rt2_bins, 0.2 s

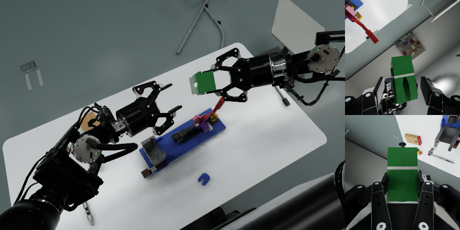R 414 -85 323, 47 75 -46, -84 21 -50, 51. L 429 14 299, 20 -96 -20, 80 4 60, 64. Camera 136 167 847, 40 -20 -89, -45 -89 0

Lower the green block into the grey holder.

0 134 115 142 149 140 115 221 130 129 127 103 132 136 72
